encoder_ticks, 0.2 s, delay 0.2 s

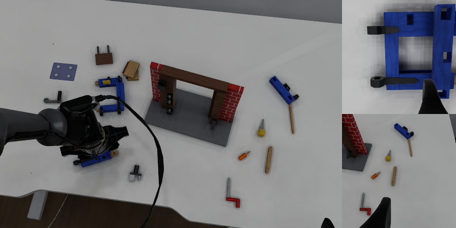R joints 7 1 -27 -1 68 8, 99 -297 301, 78 6 -62, 2 -100 -7, 100. L joints -33 107 -39 30 24 -88, 253 183 66, 16 8 -98, 45 -89 1, 37. Camera 5 -17 886, 39 5 -92, 13 -99 0
2124,2054,1745,2033,2816,2135,100,1668,3266,1599,2393,2321,1052,37

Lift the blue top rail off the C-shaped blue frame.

2124,2054,1745,2034,2816,2135,100,1671,3275,1600,2402,2315,1042,36
